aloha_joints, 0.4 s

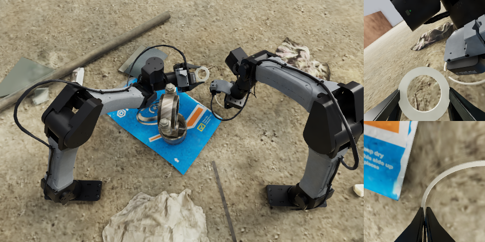R joints 28 126 96 -64 -15 -45, 335 -171 36, -18 20 -96, 93 -27 -23, 5. L joints -38 135 83 42 33 35, 426 -53 119, 31 -94 -15, -85 -20 -48, 55. Camera 54 -4 717, 30 2 -95, 2 -100 -2
[-0.667, 2.364, 1.443, 0.741, 0.580, 0.605, 0.56, 0.491, 2.204, 1.679, -1.110, -0.268, -0.788, 0.05]

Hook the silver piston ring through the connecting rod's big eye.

[-0.667, 2.364, 1.443, 0.741, 0.580, 0.605, 0.14, 0.504, 2.214, 1.624, -1.073, -0.239, -0.779, 0.20]
